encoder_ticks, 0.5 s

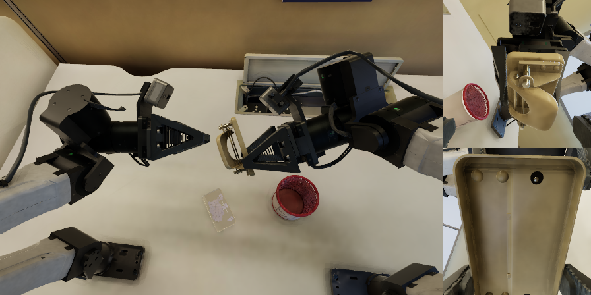R joints 29 85 57 -23 -76 9, 191 -14 234, -35 92 -19, 52 2 -85, 52. L joints -18 69 26 39 68 -58, 220 75 237, 7 -100 -3, -47 -6 88, 81. Camera 50 2 566, 42 9 -90, 10 -99 -5
2382,3017,2691,1783,1182,2150,52,1842,2835,2341,2496,2817,1390,81

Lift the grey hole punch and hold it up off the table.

2382,3022,2693,1778,1186,2150,11,1840,2831,2340,2531,2836,1377,81
